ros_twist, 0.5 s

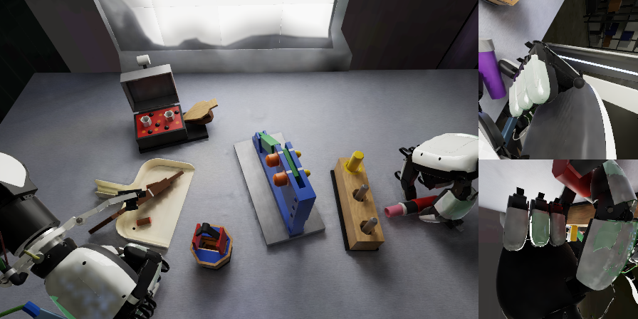R 385 -274 18, -30 64 -71, -95 -22 20, 22, tips 47 95 69, 48 47 72, 23 73 8, 36 71 -7, 49 71 -22. L 276 194 33, 7 -3 -100, -75 -66 -3, 20, tips 28 -96 75, 28 -48 77, 18 -73 13, 35 -70 1, 50 -70 -13. Camera 166 30 500, 57 2 -82, -2 -100 -4

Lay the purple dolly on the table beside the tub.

right_twist: {linear: {x: 0.001, y: -0.001, z: 0.000}, angular: {x: 0.00, y: 0.00, z: 0.00}}
right_gripper: {position: 0.000}
right_thumb: {thumb_x: 0.000, thumb_y: 0.000, thumb_z: 0.000}
right_index: {index_x: 0.000, index_y: 0.000, index_z: 0.000}
right_middle: {middle_x: 0.000, middle_y: 0.000, middle_z: 0.000}
right_ring: {ring_x: 0.000, ring_y: 0.000, ring_z: 0.000}
right_little: {little_x: 0.000, little_y: 0.000, little_z: 0.000}
left_twist: {linear: {x: -0.008, y: 0.000, z: -0.013}, angular: {x: -0.01, y: 0.02, z: -0.01}}
left_gripper: {position: 0.000}
left_thumb: {thumb_x: 0.000, thumb_y: 0.000, thumb_z: 0.000}
left_index: {index_x: 0.000, index_y: 0.000, index_z: 0.000}
left_middle: {middle_x: 0.000, middle_y: 0.000, middle_z: 0.000}
left_ring: {ring_x: 0.000, ring_y: 0.000, ring_z: 0.000}
left_little: {little_x: 0.000, little_y: 0.000, little_z: 0.000}
